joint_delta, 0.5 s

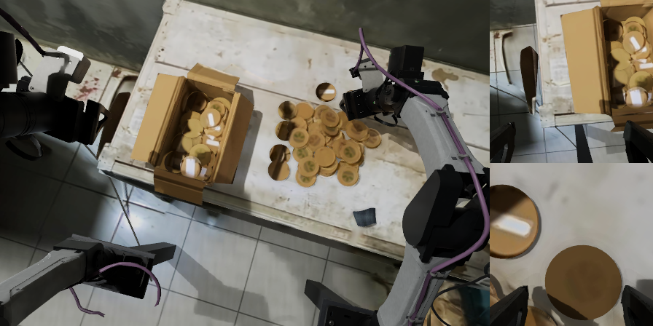R joints 8 141 111 -41 -13 -21, 535 -192 17, 29 28 -92, 54 -84 -8, 65. L joints 7 74 82 -73 7 14, 282 328 276, 44 -6 -89, -13 -99 0, 79. Camera 148 3 787, 20 6 -98, 24 -97 -1

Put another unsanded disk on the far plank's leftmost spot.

R526310362487532504499 L395658409697623799489
